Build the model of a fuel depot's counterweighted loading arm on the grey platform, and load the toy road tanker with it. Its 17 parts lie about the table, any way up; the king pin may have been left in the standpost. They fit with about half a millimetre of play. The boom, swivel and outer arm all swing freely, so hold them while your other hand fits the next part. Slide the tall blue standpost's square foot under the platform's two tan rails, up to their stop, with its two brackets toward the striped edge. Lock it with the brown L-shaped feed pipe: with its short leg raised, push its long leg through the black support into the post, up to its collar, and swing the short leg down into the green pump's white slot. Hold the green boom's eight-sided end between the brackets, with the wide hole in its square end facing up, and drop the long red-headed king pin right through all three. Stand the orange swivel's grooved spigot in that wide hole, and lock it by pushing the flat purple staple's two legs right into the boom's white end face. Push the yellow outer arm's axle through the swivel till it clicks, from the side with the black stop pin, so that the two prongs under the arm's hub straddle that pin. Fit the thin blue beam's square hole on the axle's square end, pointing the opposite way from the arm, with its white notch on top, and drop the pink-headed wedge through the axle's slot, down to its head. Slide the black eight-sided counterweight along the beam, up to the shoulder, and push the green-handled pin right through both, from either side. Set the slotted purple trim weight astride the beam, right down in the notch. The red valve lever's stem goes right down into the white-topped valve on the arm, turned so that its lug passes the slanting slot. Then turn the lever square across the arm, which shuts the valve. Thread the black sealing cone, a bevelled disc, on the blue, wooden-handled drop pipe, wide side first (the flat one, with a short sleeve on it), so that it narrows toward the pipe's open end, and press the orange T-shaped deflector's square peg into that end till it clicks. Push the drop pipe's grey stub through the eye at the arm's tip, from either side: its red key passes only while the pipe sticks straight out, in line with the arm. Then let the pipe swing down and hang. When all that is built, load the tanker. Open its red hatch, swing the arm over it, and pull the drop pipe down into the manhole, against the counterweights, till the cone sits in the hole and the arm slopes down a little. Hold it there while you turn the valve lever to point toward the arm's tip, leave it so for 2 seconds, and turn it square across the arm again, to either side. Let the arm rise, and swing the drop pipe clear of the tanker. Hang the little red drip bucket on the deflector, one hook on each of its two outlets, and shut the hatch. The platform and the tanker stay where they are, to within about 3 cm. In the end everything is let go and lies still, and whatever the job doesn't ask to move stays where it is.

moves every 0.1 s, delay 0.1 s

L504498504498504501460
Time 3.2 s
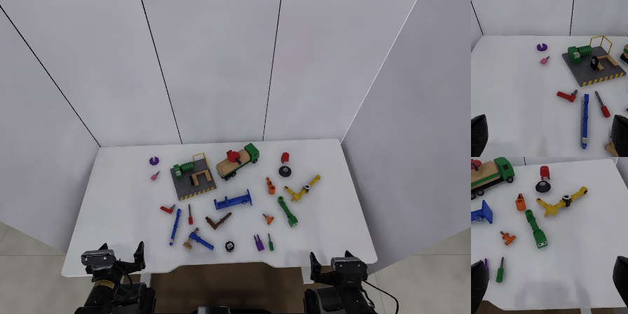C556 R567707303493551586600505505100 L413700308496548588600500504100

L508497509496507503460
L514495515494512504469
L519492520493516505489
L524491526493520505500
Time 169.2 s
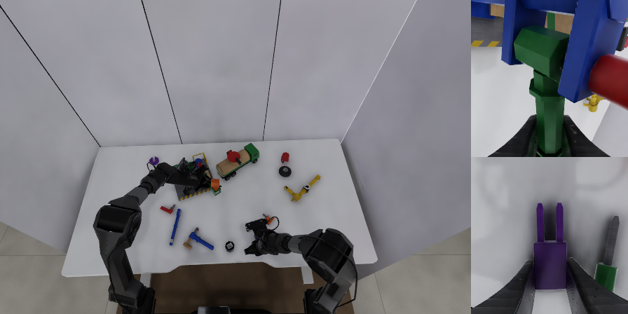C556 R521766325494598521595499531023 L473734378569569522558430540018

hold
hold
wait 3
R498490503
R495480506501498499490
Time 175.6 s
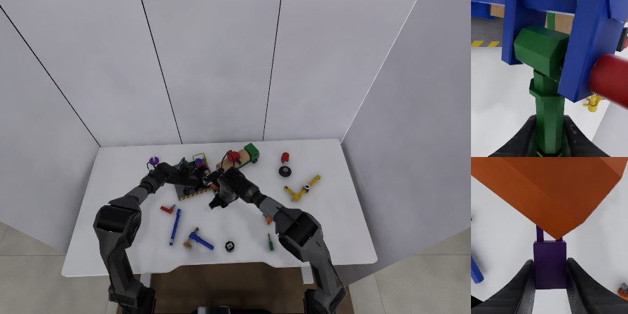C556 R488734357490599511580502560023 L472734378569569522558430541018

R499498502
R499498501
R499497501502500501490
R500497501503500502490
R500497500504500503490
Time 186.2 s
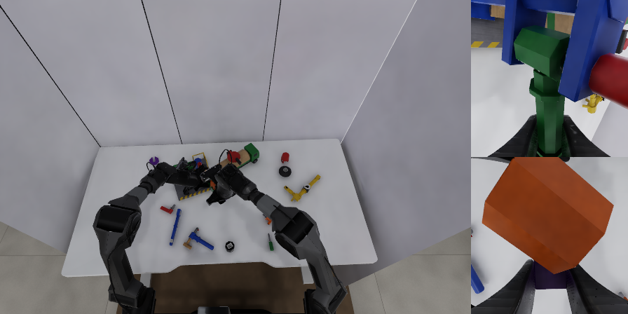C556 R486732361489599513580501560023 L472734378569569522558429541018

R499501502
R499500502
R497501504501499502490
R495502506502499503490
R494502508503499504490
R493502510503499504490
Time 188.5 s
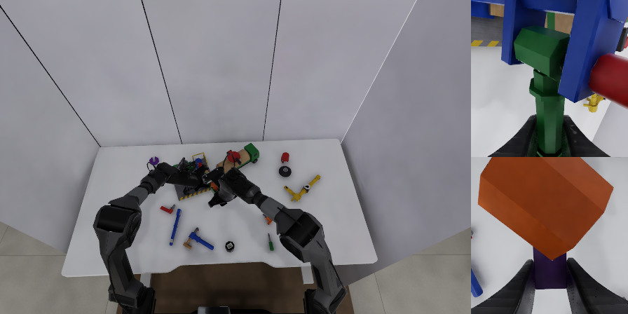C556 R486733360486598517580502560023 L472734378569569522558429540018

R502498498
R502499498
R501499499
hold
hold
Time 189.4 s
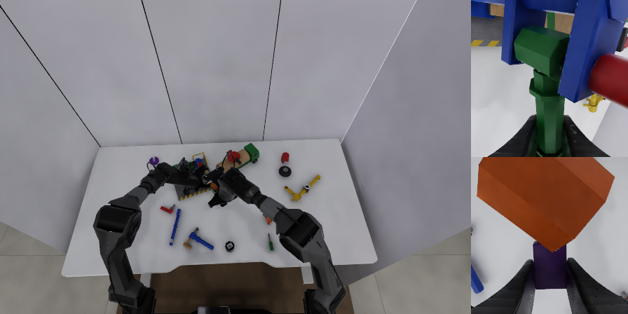C556 R487733359488598514581501559023 L472734378569569522558429540018

R494500508
R492500509
R492500509
R493500509
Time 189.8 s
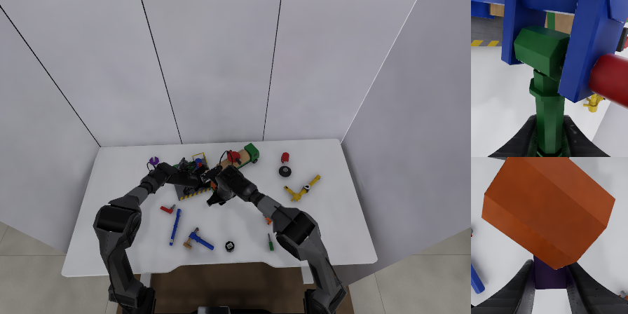C556 R486733360489599513581501559023 L472734378569569522558429540018

R493500509
R492500510
R491500511
R490500513
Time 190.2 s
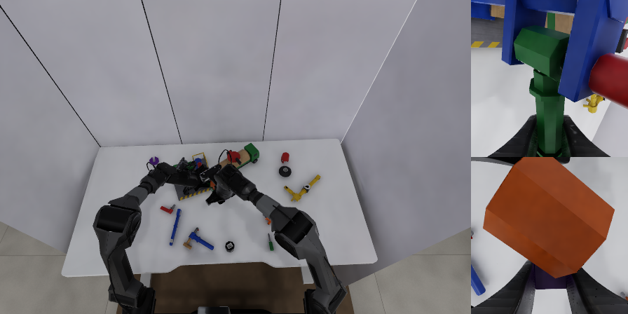C556 R485733361490599513581501559023 L472734378569569522558429541018

R490501513502499503490
R500500500500500500490
R500500500
hold
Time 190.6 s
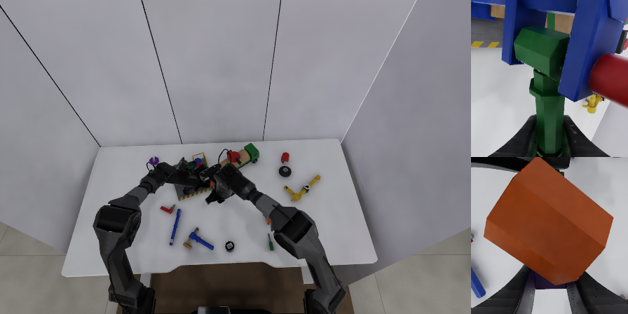C556 R485733362489598514581501559023 L472734378569569522558429541018

R499500502
R499500501
R501500499
R502500497
R503499494501500501490
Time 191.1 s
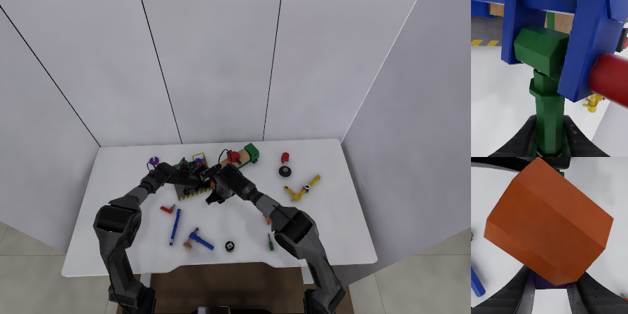C556 R485733362489598514581501559023 L473734378569569522558429541018

R503499494
R504499494
R504499495
R505499495
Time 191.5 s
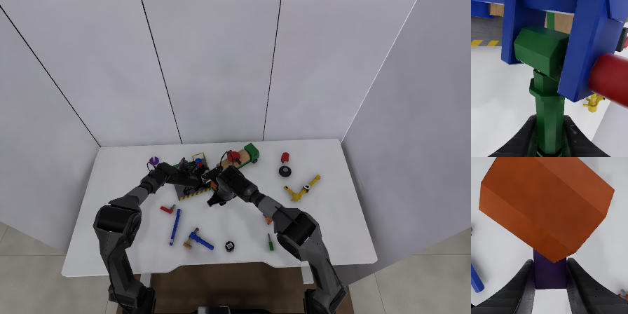C556 R487733359489598514581501559023 L473734378569569522558429541018

R504499496
R504499496
R503498496
R503497496
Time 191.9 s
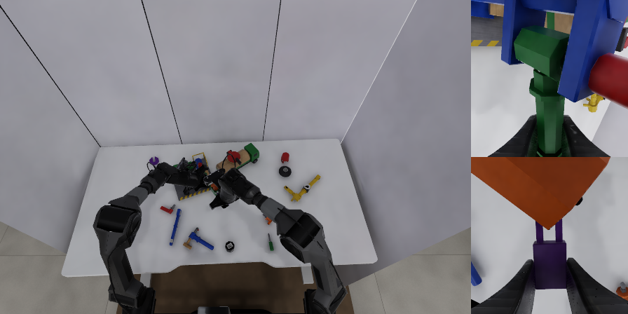C556 R490734357491599512581500559023 L473734378569569522558429540018

R501496497
R498495500
R496495501
R496495502
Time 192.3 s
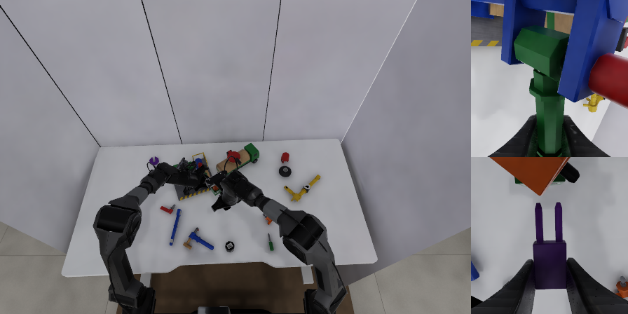C556 R491734356491599513581500558023 L473734378569569522558429540018

R496495502
R496495502
R496495502
R496496502
R497497501
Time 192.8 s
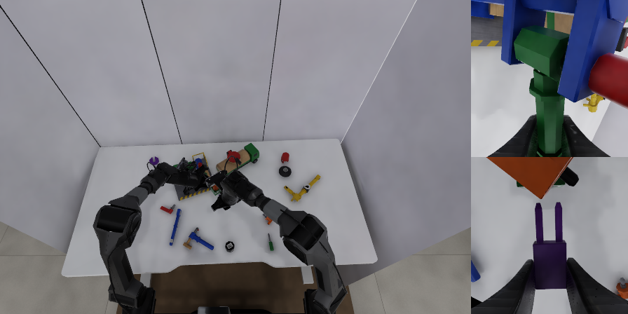C556 R490733356490599514581500558023 L473734378569569522558429540018

R498498500
R499498500
hold
hold
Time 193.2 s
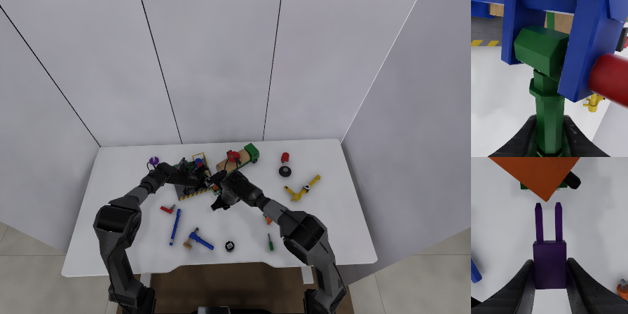C556 R490733356489598514581501558023 L473734378569569522558429540018

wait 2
R497501502499499501508
R496503504498498502500
R496503504
R497505502
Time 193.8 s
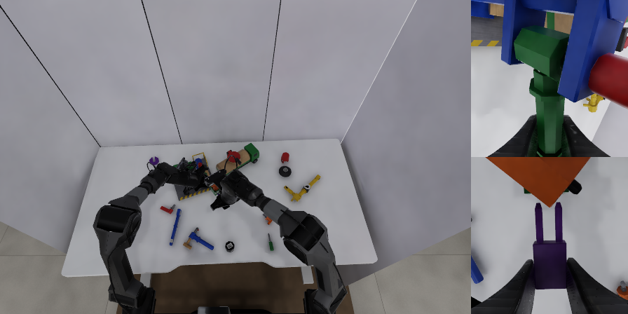C556 R489732356488598515581501559024 L472734378569569522558429540018

R499506501
R500505501
R500505502
R500504502
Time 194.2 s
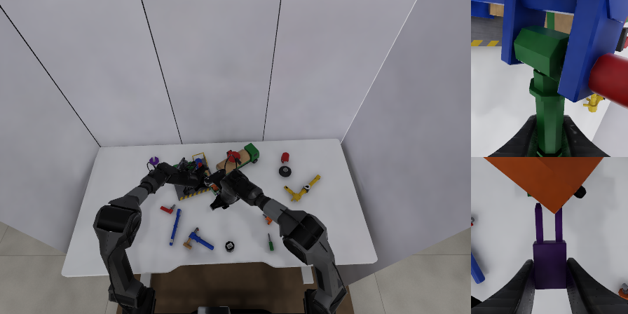C556 R489733357487598514580502560024 L472734378569569522558429540018

R500502501
hold
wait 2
R499500501
R499500501501501499500
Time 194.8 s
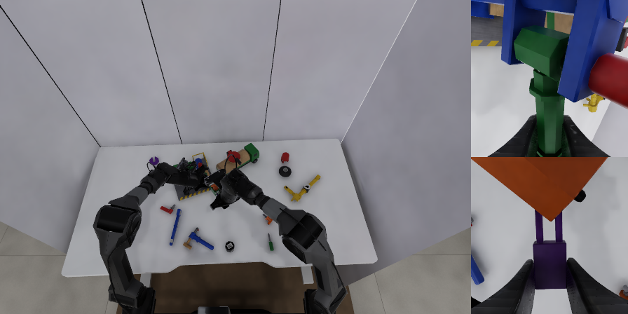C556 R489733357487598513580503560024 L472734378569569522558429540018

R499500502
R499501502
R499501503
R500501503
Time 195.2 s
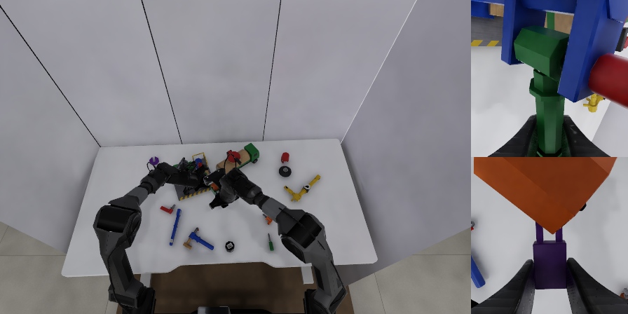C556 R488733358486598513580503559024 L472734378569569522558429540018

R499501504
R497501504
R496501505
R497501505
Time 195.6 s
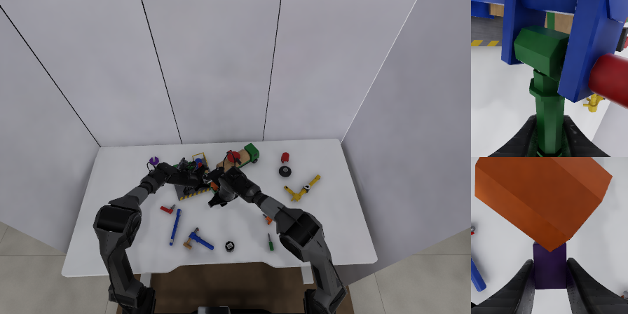C556 R487733359487598513581503559024 L472734378569569522558429540018

R496501506
R495501507
R494501508
R493501509
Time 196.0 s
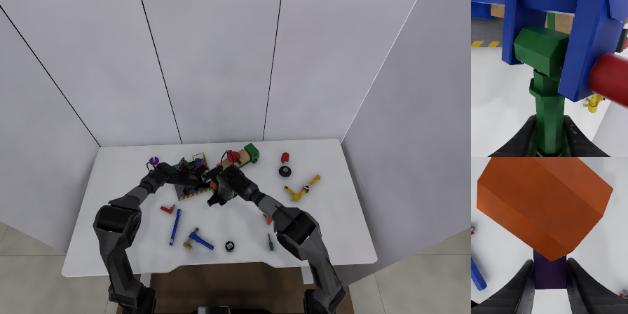C556 R486733360489599511581503559024 L472734378569569522558429541018

R493501510
R492501510
R493500509
R495500507
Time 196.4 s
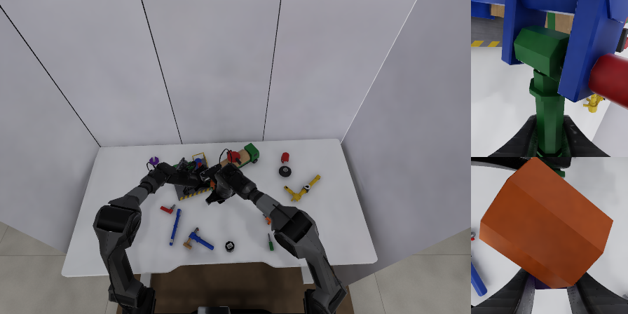C556 R485733362488599512581503559024 L472734378569569522558430541018

R496500505
R497500504
R498500503
R498500503
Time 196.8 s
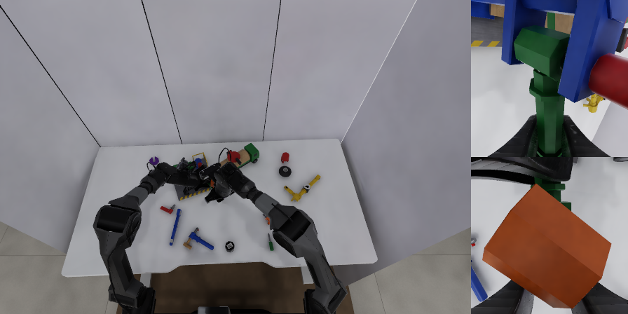C556 R484733363487598513581503559024 L472734378569569522558430541018

R498500503
R498499502
R498499502
R498500502
R499500502
R499500503
R501500500
R502500497
R502500497500500499515
R502501498500500499515
R502501498500500499509
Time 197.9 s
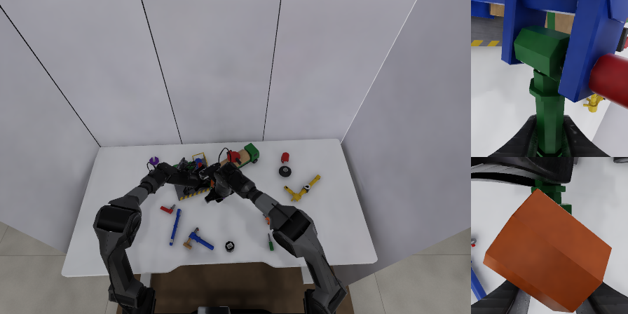C556 R484733363487598513581503559037 L472734378569569522558430541018

R503501498
R503501498
R503501498
R503501498
R502500498
R501499499
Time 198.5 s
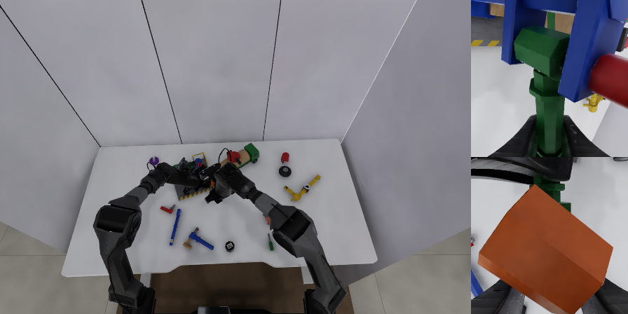C556 R484734363488598513581502559038 L472734378569569522558430541018

R500498499
R500498499
hold
hold
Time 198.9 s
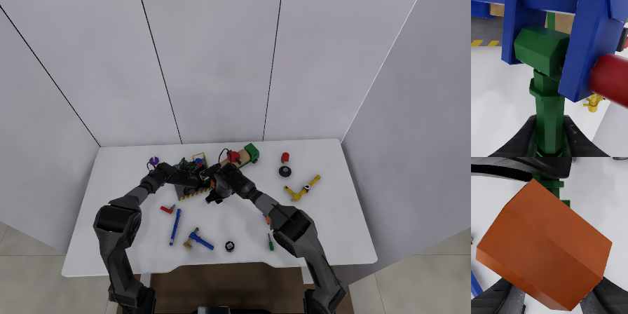C556 R485734363488598513581502559038 L472734378569569522558430541018

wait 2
L499501500500500500516
L499501500500500500516
L499500500500500500513
L497501502
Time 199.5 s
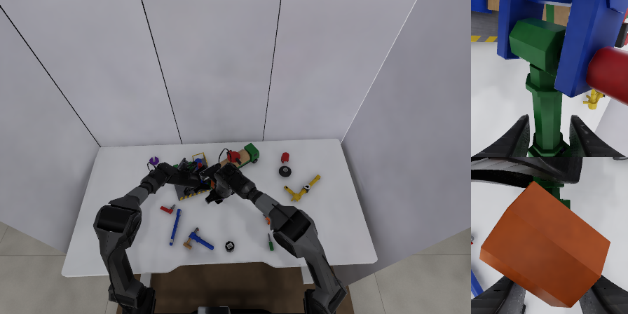C556 R485734363488598513581502559038 L473734377570569520558429540032

L496501504
L496501503
L496501503
L497501503
L498501503
L498501502
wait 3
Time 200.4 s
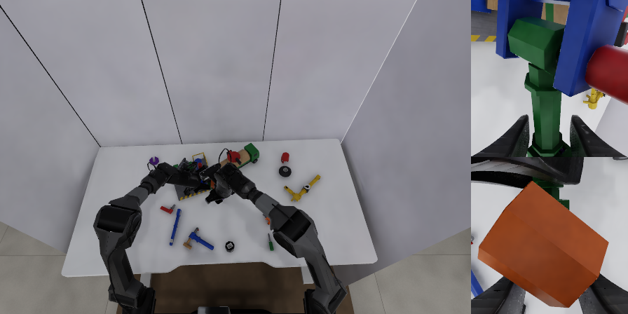C556 R485734363488598513581502559038 L473734377569569520558429540032

R503496495 L492493498500499501524
R506492490502500501500 L485485495500500501524
R509490487 L484472495502496501512
R509490487 L488464494502493501500
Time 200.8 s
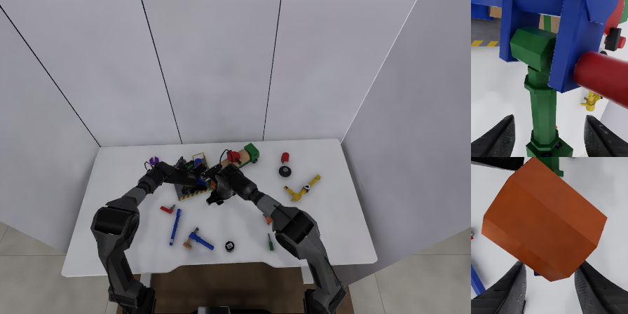C556 R486732360488598514580502560038 L469729378568569524558429540055

R506493491 L494470494501494500500
R507497497499502501500 L500469496502491499500
R509501501499504502500 L505467496503488498500
R509503502499504502500 L507469497503488498500
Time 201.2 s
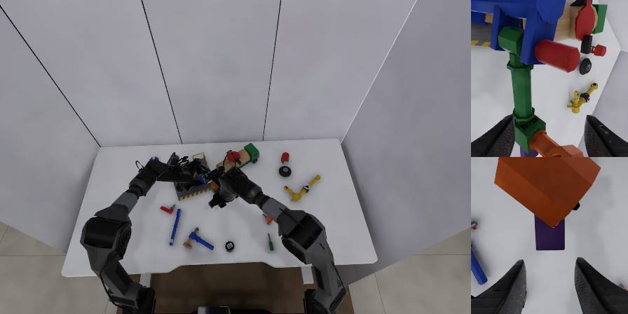C556 R488730358487598515580502560038 L468719377567567532554427542055

R514504504498507505505 L508467495503486496500
R519505506498510506505 L507467493503483495500
R527508508497514509500 L507472489501481493500
R533509509497516511500 L506477487498480491500
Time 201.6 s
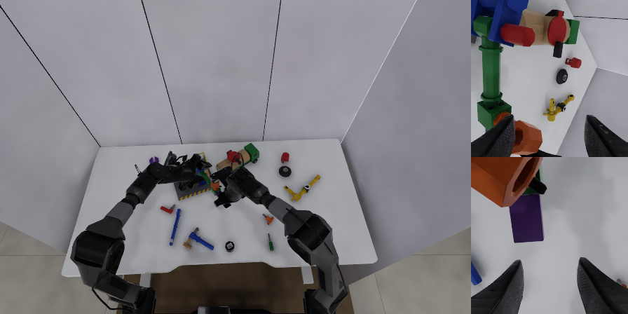C556 R495732359484598515585506552042 L471706375562562548540422548055

R537511510496518513500 L505491485495481490500
R539511511496519514500 L503501484494482491500
R528507509497514511500 L502506488495487494500
R528507508498514511500 L501512488494488494500
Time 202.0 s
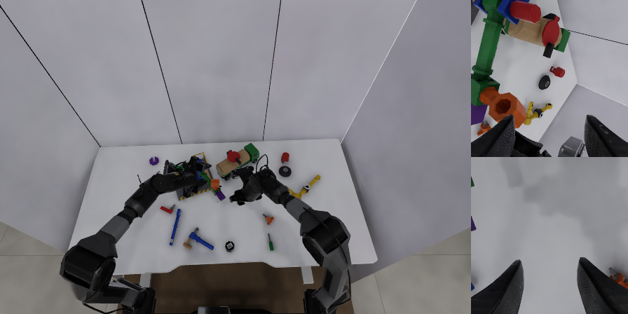C556 R508735361475596516592519533042 L472704370558559556521422559055

R531508509498515511500 L501516486493488494500
R526507507498512509500 L501515487494490495500
R528507509497513510500 L500516487494491496500
R532508509497515511500 L499516487495491496500
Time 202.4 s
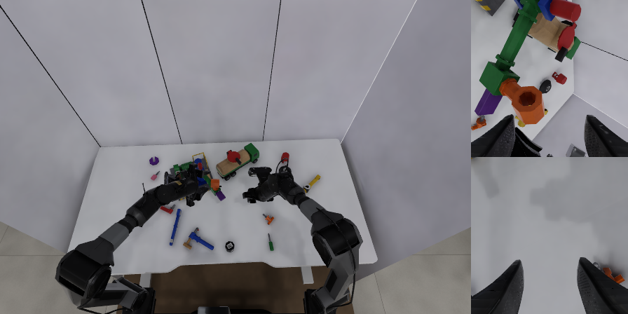C556 R517738362468593518594528520042 L471709366554560559509426567055

R527507508498513510500 L500513490496493497500
R529507508498514510500 L500508494498496498500
R532508509498515511500 L501502498
R527506508498512510500
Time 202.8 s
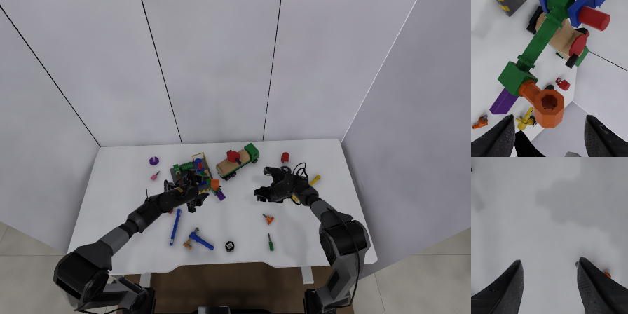C556 R526740364462590520593537505042 L471712363552561560503429570055

R530508509498513510500 L502500499
R533509509497515511500 L502500499
R527508507498513509500
R530509508497514510500
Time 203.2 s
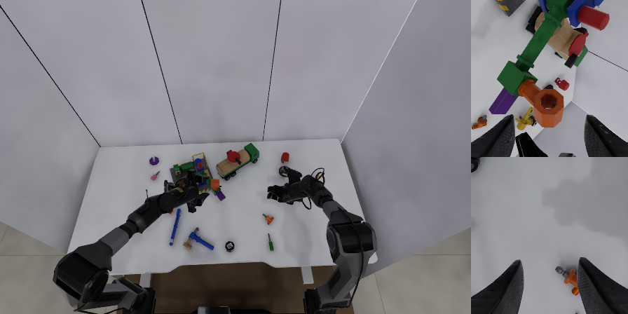C556 R538743366456586526587548488042 L471712363552561560503429570055

R533511508497515511500
R527511506497512510500
R528512505496513511500
R532513506496514512500
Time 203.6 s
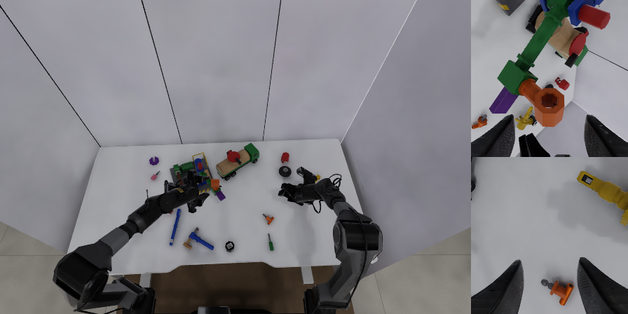C556 R547745369453582533579556475042 L471712363552561560503429570055

R526511505496512510500
R528511505496512511500
R530511505496513513500
R524510503496511512500
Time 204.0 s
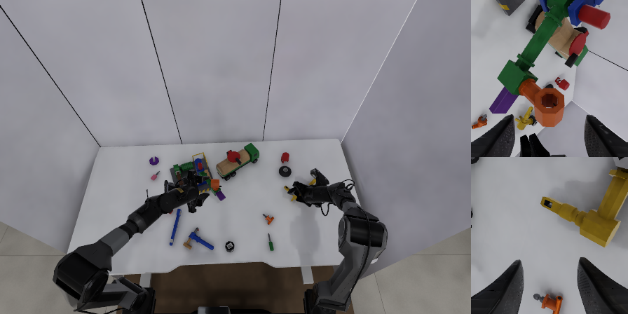C556 R558748371451578538569562462042 L471712363552561560503429570055

R523509504496511511500
R520508504497510511500
R519508504497509511500
R518506505499508509500
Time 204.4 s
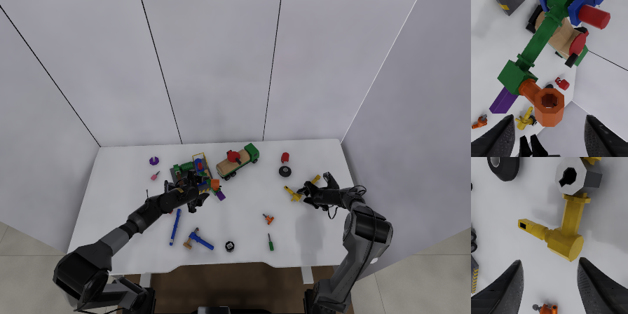C556 R565750372449575542558566452042 L471712363552561560503429570055

R514504506499506508500
R511502506500505507500
R509501506500504506500
R508501505500504506500
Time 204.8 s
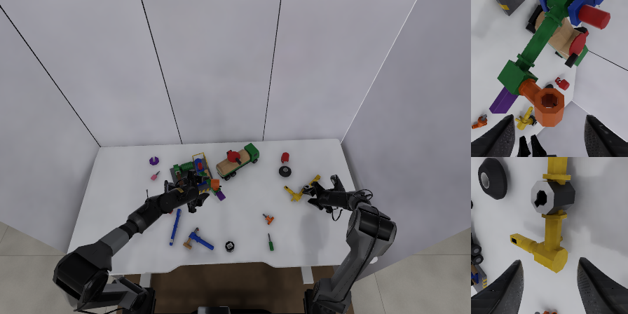C556 R571752372449573545550568446042 L471712363552561560503429570055

R507501505500503506500
R507501505500503506500
R507500505500503506500
R504500505501502505500
